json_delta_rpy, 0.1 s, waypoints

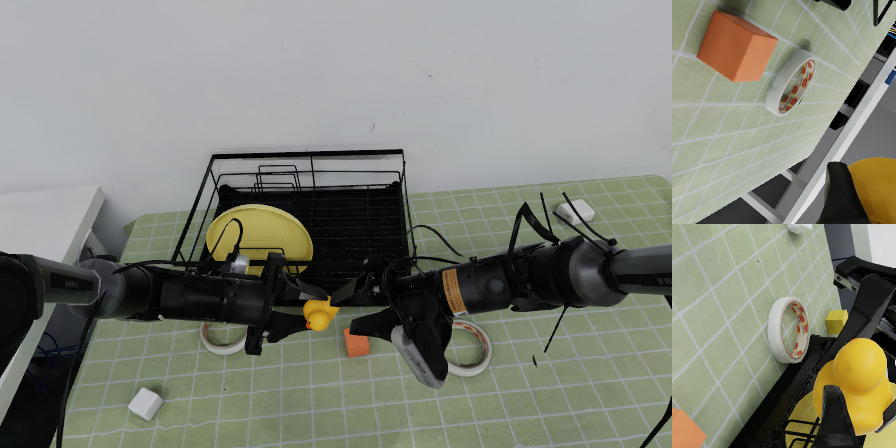R 307 43 178, 11 87 -47, 28 43 86, 46. L 336 92 148, 13 -88 -46, 50 -34 80, 37. Camera 25 38 651, 68 3 -73, -2 -100 -6

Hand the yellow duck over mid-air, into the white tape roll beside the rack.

{"right": {"position": {"x": 2.7, "y": 12.5, "z": -7.4}, "rotation": {"roll": -0.1, "pitch": 1.2, "yaw": 0.5}}, "left": {"position": {"x": -0.2, "y": 0.1, "z": -0.1}, "rotation": {"roll": 0.1, "pitch": 0.1, "yaw": 0.1}, "grip": 0.26}}
